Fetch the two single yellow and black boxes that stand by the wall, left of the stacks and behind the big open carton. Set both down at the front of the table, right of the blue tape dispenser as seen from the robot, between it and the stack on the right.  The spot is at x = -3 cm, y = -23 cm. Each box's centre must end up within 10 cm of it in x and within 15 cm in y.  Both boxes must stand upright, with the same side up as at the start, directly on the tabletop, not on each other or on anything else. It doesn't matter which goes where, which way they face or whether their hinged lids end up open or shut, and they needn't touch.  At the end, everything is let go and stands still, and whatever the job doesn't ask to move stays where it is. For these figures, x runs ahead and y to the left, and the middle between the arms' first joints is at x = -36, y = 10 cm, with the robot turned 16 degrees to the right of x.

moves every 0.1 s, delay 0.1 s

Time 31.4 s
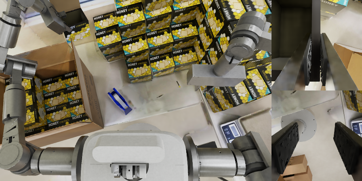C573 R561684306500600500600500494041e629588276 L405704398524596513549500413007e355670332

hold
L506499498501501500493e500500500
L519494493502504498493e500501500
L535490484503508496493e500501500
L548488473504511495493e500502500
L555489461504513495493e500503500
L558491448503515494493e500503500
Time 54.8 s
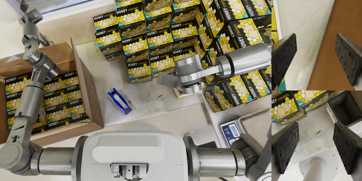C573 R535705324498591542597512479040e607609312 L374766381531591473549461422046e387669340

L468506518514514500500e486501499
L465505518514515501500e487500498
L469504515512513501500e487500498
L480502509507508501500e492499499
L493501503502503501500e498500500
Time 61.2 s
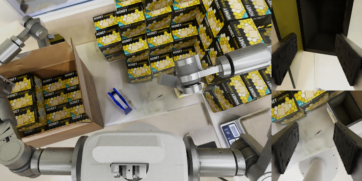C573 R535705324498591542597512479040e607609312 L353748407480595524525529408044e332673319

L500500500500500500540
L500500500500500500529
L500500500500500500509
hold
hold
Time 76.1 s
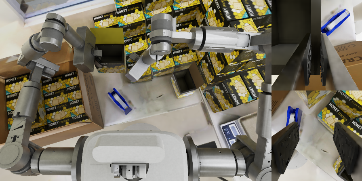C573 R491691336473593525559495580040e590620320 L450698343520598500500500400007e379672338

R478492506502483500500e489507504
R479493506503483500500e490507503
R481493506503484501500e491507503
R483493506502485501500e492507503
R484494506502486501500e492506502
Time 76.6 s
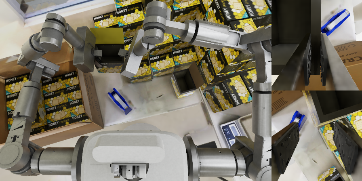C573 R480687340465592520530491595040e584624322 L450698343520598500500500400007e379672338

R485495504503487501500e492505502
R486495504503489501500e493505502
R488496504502490501500e493505502
R490497504502491501500e495504501
R492497504502493501500e496503501
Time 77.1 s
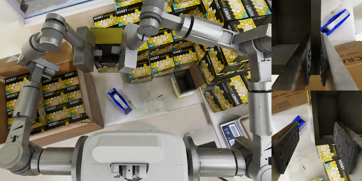C573 R472684342460590516508486599040e581626323 L450698343520598500500500400007e379672338

R494497502502495501500e496503501
R496498501501496500500e497502500
R497500501e498501500
Re499500500
hold
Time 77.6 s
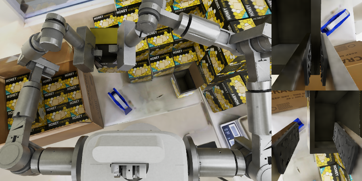C573 R469683343458589514501484599040e579629324 L450698343520598500500500400007e379672338

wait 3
R499514501496499500500e499514506
R497542500487499500500e495540516
R497548499485500500500e493545516
R499526499492500500500e497524508
R500506499
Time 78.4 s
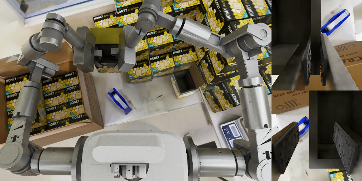C573 R469697344458591501500499600040e577640329 L450698343520598500500500400007e379672338

hold
hold
hold
R500500500500500500460
R500500500500500500460
R500500500500500500480
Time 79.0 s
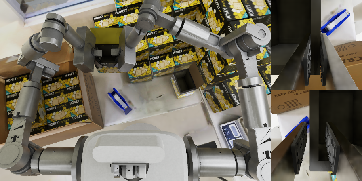C573 R469698343458591500500500600014e577641329 L450698344520598500500500400007e379672338

R500500500500500500493
R500500500500500500493
R500500500500500500494
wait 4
L500499500500500500539
L500500500500500500539
L499500500500500500523
hold
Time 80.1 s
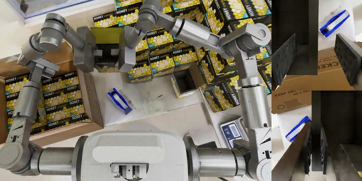C573 R469698344458591500500500600007e577642329 L450698343520598500500499400045e379672338

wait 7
L500497500500500497500e497502499
L500487499500501491500e489508498
L497475498500503483500e480513495
L492465498501503477500e471519492
L486458499503503474500e468521489
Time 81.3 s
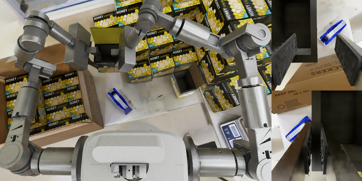C573 R469698344458591500500500600007e577642329 L449689343538592500497501400045e372675337

L481455500505502474500e469522487
L478459500507501477500e472520487
L479467499507500482500e478515489
L486480499504499490500e487509493
L495493500501500496500e495503497
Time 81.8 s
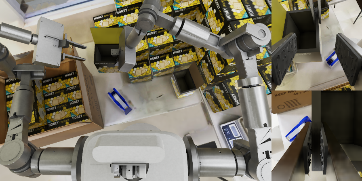C573 R469698344458591500500500600007e577642329 L439669343571570506496512401045e359685331

hold
hold
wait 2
R500500500500501500494e499500500
R501502499499503499494e500500500
R503504498499504499494e501500500
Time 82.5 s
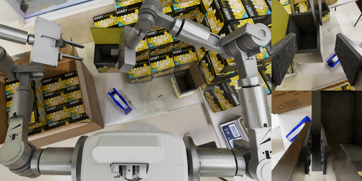C573 R469698343458591500501501600007e577642329 L439668342573568506496513401045e357686331

R504506497499506499494e503500501
R506508497498509498494e503500501
R507510496498511498494e504501501
R508511495498511498494e505501501
R509513494498512498494e506501501
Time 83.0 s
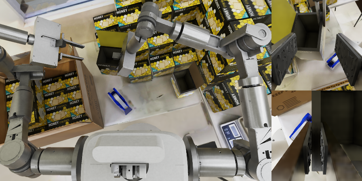C573 R471703340461592502516504599007e578642329 L439668342573568506496513401045e357686331

R510514494498514498494e506501501
R511514493497515498494e507501501
R512515492497516499494e507501501
R513515492498517499494e508501501
R514515491498517499494e507501501
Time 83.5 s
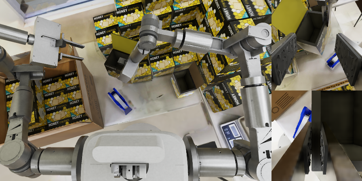C573 R477710336466594508544508590007e582642330 L439668342573568506496513401045e357686331

R514516490498517500494e508501501
R514516490498517500494e508501501
R514515491498517500494e507501501
R514515490497516501494e508501501
R514514490497516502494e509502501
